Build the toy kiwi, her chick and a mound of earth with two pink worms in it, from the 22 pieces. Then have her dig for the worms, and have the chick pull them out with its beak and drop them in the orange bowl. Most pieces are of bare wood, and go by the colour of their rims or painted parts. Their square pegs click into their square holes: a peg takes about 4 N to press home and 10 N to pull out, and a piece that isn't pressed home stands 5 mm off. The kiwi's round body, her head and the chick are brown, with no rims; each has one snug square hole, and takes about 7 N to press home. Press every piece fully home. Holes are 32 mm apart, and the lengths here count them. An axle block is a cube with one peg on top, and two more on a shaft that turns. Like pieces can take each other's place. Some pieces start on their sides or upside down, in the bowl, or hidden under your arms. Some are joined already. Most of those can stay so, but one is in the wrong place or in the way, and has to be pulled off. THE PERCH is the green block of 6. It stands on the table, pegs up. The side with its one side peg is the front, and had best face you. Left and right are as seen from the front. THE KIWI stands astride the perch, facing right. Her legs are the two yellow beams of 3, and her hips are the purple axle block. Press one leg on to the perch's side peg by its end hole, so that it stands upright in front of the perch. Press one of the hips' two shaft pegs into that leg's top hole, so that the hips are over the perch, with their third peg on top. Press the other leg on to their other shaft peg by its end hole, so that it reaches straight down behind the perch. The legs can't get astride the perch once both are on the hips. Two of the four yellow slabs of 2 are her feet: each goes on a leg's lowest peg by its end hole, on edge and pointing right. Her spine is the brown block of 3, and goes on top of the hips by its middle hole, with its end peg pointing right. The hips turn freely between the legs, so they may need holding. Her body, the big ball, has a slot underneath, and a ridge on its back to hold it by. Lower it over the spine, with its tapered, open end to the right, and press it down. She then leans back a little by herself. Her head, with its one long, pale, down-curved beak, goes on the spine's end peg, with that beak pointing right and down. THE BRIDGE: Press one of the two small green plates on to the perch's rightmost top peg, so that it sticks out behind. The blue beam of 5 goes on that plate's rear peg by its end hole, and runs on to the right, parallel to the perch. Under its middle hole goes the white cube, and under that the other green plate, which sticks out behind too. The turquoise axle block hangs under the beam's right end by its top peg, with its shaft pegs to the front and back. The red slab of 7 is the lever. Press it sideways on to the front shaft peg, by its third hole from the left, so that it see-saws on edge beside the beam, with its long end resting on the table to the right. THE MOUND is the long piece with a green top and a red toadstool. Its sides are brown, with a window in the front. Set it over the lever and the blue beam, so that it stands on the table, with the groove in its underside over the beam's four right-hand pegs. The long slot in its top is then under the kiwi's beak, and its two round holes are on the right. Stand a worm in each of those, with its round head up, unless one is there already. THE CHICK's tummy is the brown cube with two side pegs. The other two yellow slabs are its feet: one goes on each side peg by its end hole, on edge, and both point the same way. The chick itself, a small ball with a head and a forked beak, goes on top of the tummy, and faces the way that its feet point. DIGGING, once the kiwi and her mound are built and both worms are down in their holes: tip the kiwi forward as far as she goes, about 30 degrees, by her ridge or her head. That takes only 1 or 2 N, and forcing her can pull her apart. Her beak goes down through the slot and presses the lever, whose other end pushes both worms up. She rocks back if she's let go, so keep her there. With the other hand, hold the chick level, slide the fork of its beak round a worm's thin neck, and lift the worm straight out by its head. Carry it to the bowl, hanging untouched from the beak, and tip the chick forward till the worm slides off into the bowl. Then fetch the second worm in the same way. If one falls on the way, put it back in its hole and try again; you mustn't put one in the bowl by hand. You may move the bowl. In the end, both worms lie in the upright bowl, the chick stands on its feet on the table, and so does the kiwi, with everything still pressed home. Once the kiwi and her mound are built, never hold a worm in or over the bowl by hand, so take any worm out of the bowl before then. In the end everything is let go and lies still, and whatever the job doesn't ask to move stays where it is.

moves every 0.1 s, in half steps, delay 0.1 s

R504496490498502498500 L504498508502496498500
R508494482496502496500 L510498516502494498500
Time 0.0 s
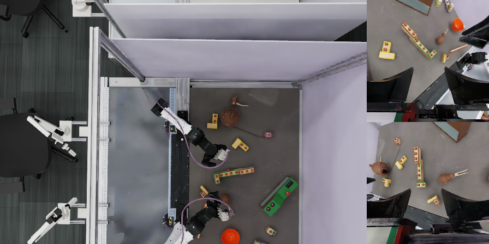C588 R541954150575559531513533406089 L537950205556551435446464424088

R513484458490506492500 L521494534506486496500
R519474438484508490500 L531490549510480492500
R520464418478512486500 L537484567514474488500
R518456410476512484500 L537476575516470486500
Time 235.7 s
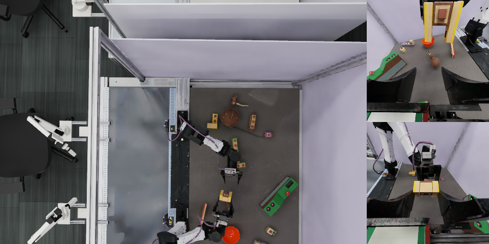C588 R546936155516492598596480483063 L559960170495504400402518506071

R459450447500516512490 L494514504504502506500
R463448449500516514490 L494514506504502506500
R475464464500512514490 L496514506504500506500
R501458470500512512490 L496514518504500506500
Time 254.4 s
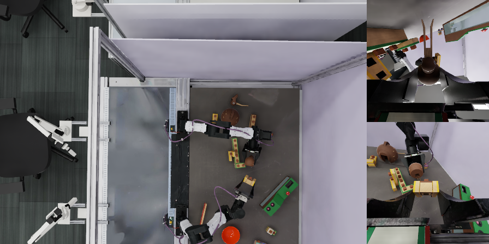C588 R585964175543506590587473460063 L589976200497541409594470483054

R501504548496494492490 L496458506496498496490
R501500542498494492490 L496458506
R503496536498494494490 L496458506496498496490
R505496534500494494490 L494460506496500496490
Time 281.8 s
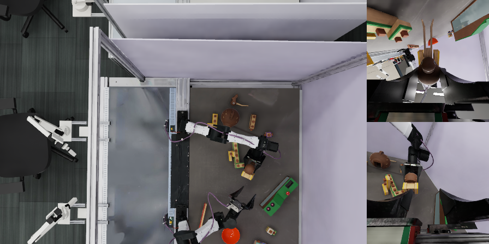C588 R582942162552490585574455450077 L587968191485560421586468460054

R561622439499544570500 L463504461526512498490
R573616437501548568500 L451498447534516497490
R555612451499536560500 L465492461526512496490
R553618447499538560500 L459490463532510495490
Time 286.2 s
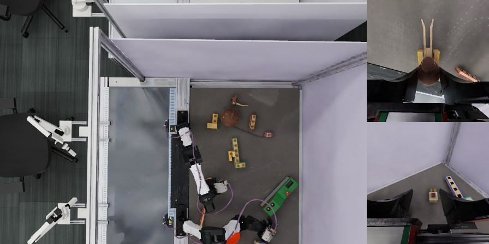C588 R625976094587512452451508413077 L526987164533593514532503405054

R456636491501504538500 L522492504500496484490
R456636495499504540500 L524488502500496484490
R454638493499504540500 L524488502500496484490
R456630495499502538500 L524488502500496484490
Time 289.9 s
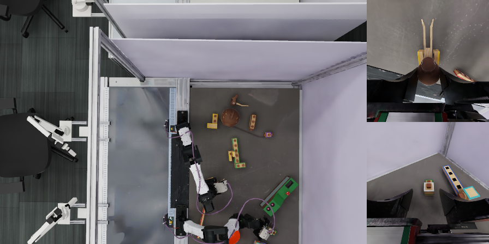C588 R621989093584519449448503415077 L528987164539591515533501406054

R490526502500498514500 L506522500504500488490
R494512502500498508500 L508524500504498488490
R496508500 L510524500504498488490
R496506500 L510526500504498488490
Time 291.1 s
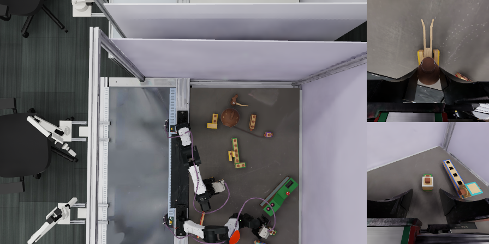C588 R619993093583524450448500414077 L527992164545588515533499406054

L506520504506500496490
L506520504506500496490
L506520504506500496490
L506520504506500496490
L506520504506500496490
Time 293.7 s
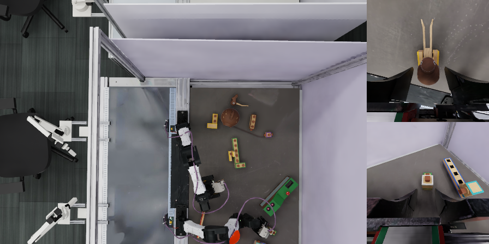C588 R619995093583526450449499414050 L527992164547587514532498405088

R520496484
R526496486500502496500
R524496492
R526498492
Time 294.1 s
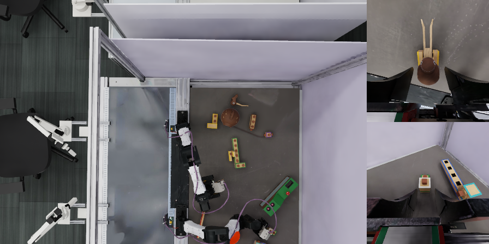C588 R620995090582526449447499415050 L527992164547587514532498405088

R526498492
R530498489
R530500489
R528500491
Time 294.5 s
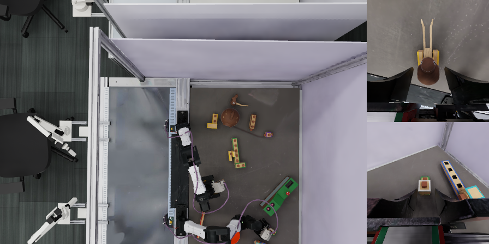C588 R622995089581526448446500416050 L527992164547587514532498405088

R524498494
R524498494
R526498494
R528500493
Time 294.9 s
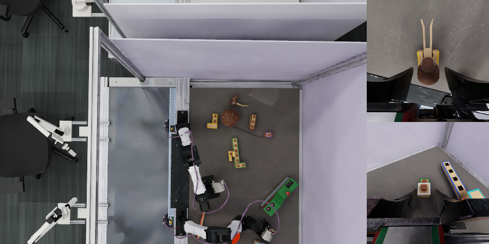C588 R624996087581526448446500416050 L527992164547587514532498405088

R522500496
R518498498
R514496500
R514494500
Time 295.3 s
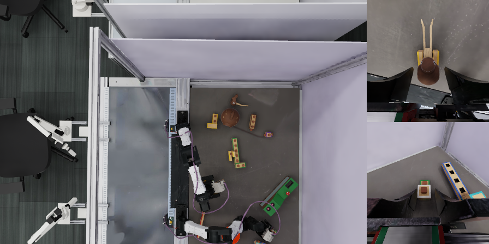C588 R625996087581526448446500416050 L527992164547587514532498405088

R514494500
R514494500
R514494500
R512494500
R508498500
hold
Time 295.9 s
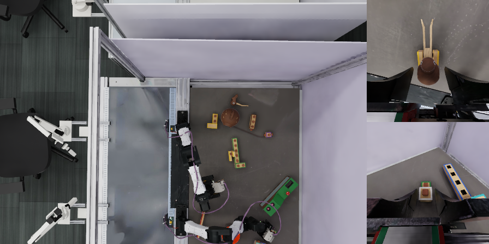C588 R627996087582525449447501415050 L527992164547587514532498405088

hold
hold
R500500500498498500460
R500500500498498500460
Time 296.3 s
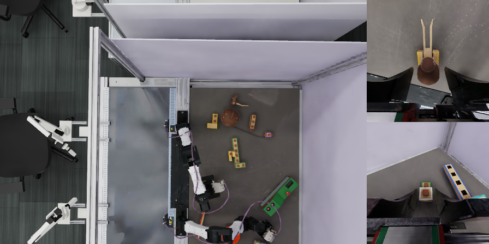C588 R627996087582525449447501415045 L527992164547587514532498405088

R500498500500500500461
R500498500500500500470
R500498500500500500470
R500498500500500500470
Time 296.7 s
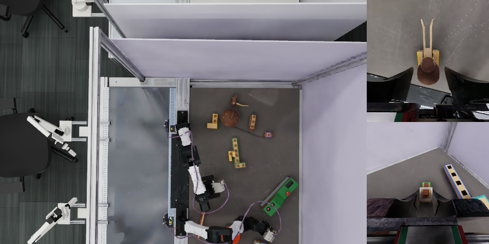C588 R627996087582525449447500415031 L527992164547587514532498405088

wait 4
R500492500
R500486500
R502468502
R502452506502498498490
R506426520506494494490
R511400534510490490490
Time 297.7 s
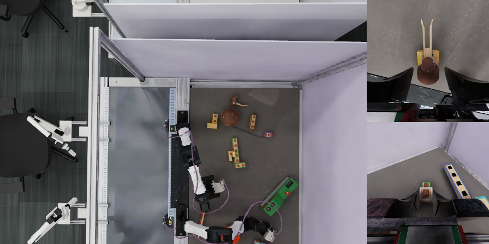C588 R627996087582527449448499415031 L527992164547587514532498405088

R513398534512490488490
R519382546516488482490 L498498500
R519380556520486480490 L496494500
R515386566522484482490 L496490498
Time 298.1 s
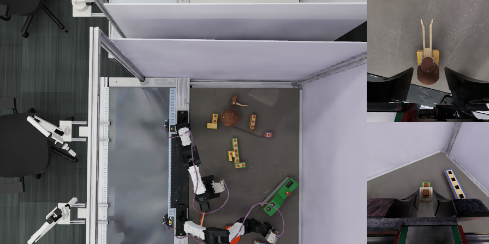C588 R628987089584528453451502413031 L527992164547587514532498405088

R513384576524480480490 L490480498
R510380580526480480490 L486472498
R505378578526480480490 L482470500
R500364586530478479490 L474448502498504500500
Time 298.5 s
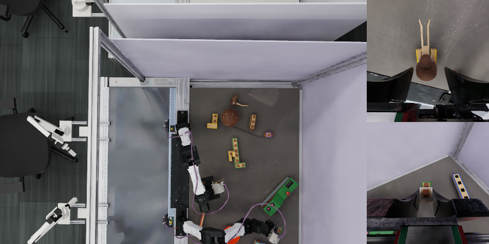C588 R630977097588528463458512410031 L527989162547587513532496405088

R496350594534474479490 L468426507494506500500
R493376578528480481490 L474436508494504500500
R486376582530478481490 L472406513484508500500
R480386588532476483490 L470386517478510500500
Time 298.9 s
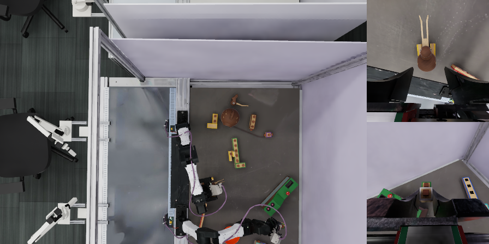C588 R631962107593527474468524408031 L523982161548587510530495405088

R474402595534474487490 L464380525474514500500
R476400596534472485490 L461382527474518500500
R474400593534474483490 L461396529476520500500
R472408595536474483490 L467416535482522500500
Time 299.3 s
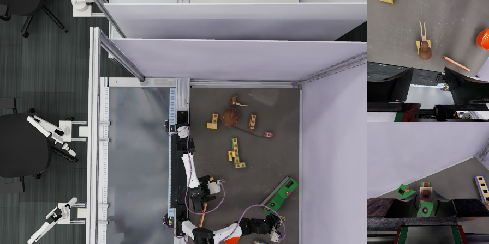C588 R629954117595527488478536409031 L520963163551586494525479406088

R470412599538472485490 L471428537484526500500
R472418593534474485490 L475446534490526502500
R466418595536472487490 L487446528490530498500
R462414595538470487490 L498446522490534496500
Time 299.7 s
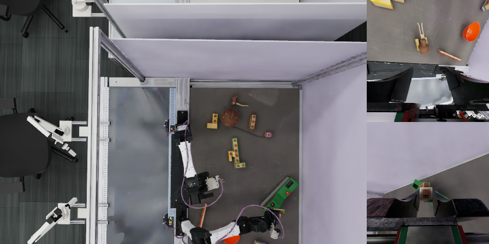C588 R626949129596527502489548413031 L516949168551584481517469407088

R464416585534474487490 L504458516494530496500
R456412589536472487490 L516456512494534492500
R452412591536470489490 L532454509494536486500
R452418583534474491490 L532456503494534486500
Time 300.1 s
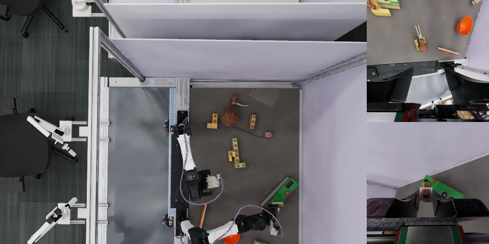C588 R623944139596525516499559419031 L517942171550582472504466406088

R446420585534472493490 L536444503490536482500
R442420587536470495490 L536436505490538478500
R443426577532472495490 L534438501490534480500
R438424579534470495490 L538430503488536474500
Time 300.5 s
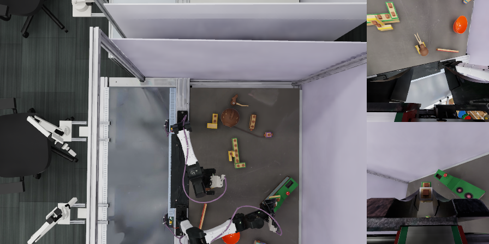C588 R618939150593522531507569428031 L522936174551579465489466407088

R432422579534468497490 L538424503487536470500
R433426571532472497490 L536432501487534472500
R425432575534468501490 L538424505487534468500
R420440580534466503490 L540420507487534464500
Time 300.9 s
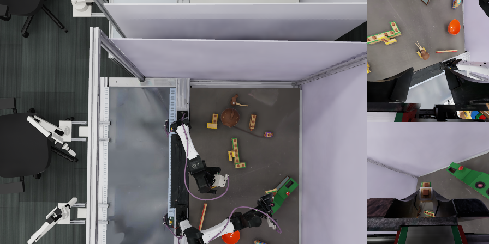C588 R612933159588519544514578439031 L527928178554573457473466410088

R427450567530470503490 L534428503489530468500
R421470570530468505490 L536420507489530464500
R417488570530466507490 L538414509489532460500
R427492559526472506490 L534426505489526464500
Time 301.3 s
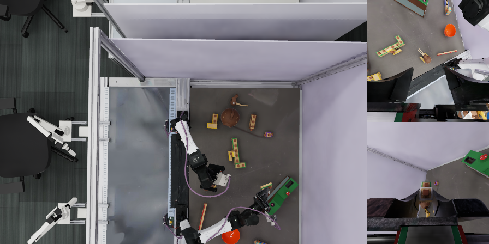C588 R604929168580516557518585451031 L532921181557566450459470414088

R423496561528470503490 L536432505489524464500
R421496558530468501490 L536438501489524464500
R423496551530470499490 L538446499491522466500
R415498552530468501490 L546466495491520468500
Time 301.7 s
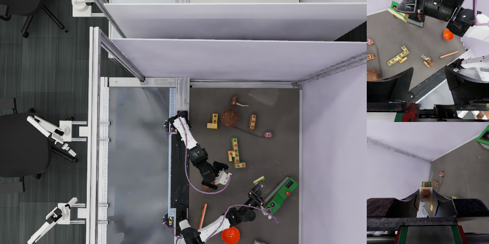C588 R595937176570517569515591462031 L537913185561556444447476418088

R411494552530468501490 L550486491493520470500
R413492548528470499490 L550502487493518472500
R413488542526470500490 L558518485493518472500
R415484536526472498490 L564528483491518472500
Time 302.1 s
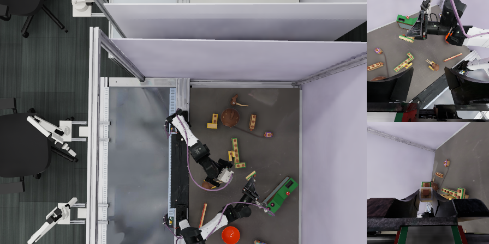C588 R587943182561515578513595471031 L542915188563552443443482420088

R426478525524476496490 L560522483490516474500
R436474521520480496490 L562522487487516472500
R446468517518484494490 L560522489487518468500
R454468513516486492490 L554518493487516470500
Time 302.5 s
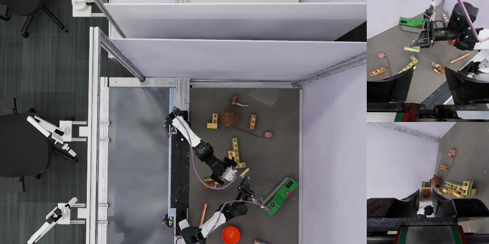C588 R580946185554512583512597478031 L550924189564550442440487421088

R458470511512490492490 L554520499487516468500
R464472507510492492490 L550516499487516466500
R470470507510494492490 L546520503487516466500
R470472507510494492490 L534502497489514470500
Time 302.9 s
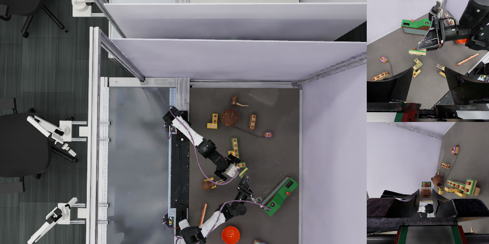C588 R578945186552510585513597481031 L557933193566546441437491423088

R472474505508494494490 L530492493489514470500
R470476505508494494490 L526486494489514472500
R470476505508494494490 L524496502490512474500
R472476505508496494490 L522500504492512478500
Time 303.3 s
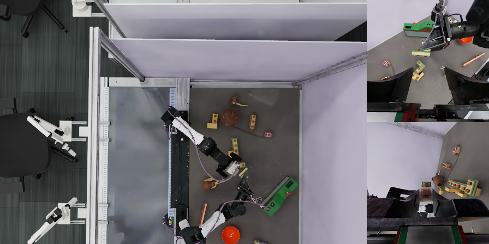C588 R578945186551509585513597482031 L560937194568541439435495425088

R472478505508496494490 L518496500492512478500
R472478505508496494490 L514490496492512480500
R472476505506496494490 L512490496492510480500
R472476505506496494490 L512492498494510480500
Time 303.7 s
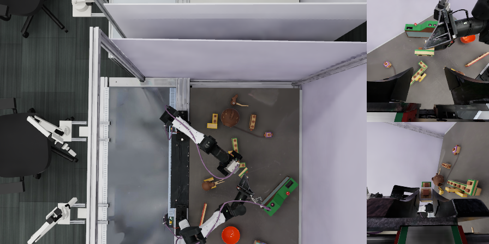C588 R578945186551509585513597482031 L562940196568538438433497425088

R474476504506496494490 L512496500494508482500
R474476504506496494490 L512494500494508482500
R474476504506496494490 L510490498494508484500
R474478504506496494490 L510486496494508484500
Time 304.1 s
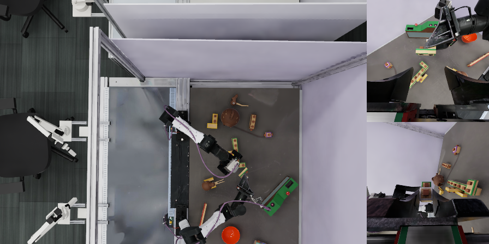C588 R578945186551509585513597482031 L563942197569537437433499426088

R474478504506496494490 L508482494494508486500
R476478504506496494490 L506484492494508486500
R482482502506496496490 L506486494494508488500
R482486502506496496490 L506486494494508488500
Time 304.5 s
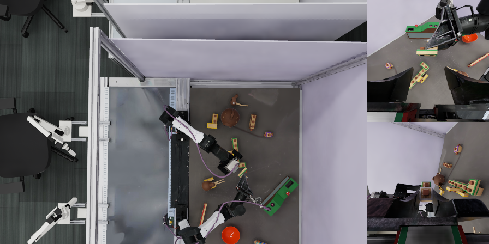C588 R577943186551508586514597483031 L563941197569536437433499426088

R482486502506496496490 L506486494494506488500
R484486502506498496490 L506486494494506488500
R484488502504498496490 L506486494494506488500
R484488502504498496490 L506486494494506488500
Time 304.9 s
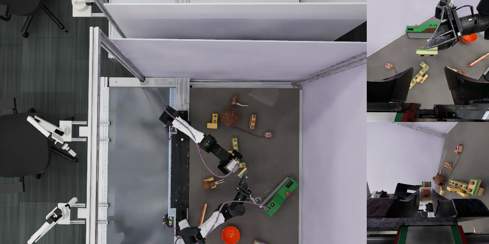C588 R577943186551507586514598483031 L563941197568536437432499426088

R484488502504498496490 L506486494494506488500
R484488502504498496490 L506486494494506488500
R484488502504498496490 L506486494494506488500
R484488502504498496490 L506486494494504490500
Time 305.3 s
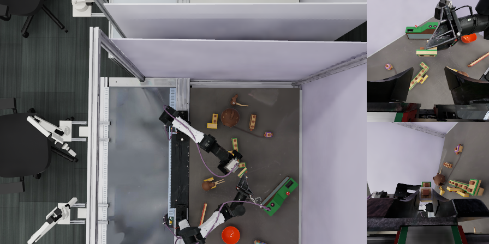C588 R576943186550507586514598483031 L563941197568534435431500427088

R486488502 L506486494496504492500
R492488502 L504488496496502494500
R496492500 L502492498
L502494498
